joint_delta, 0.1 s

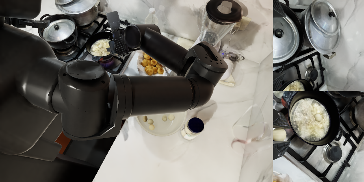R joints 114 -130 -96 -121 -97 43 -37, 402 -33 162, 39 40 -83, 68 -73 -3, 25. L joints 20 7 29 -153 -15 69 -56, 373 342 252, 79 -19 -58, -25 -97 -2, 103. Camera -80 -374 870, 40 19 -90, 42 -91 -1

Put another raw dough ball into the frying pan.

R487377532574433433383499
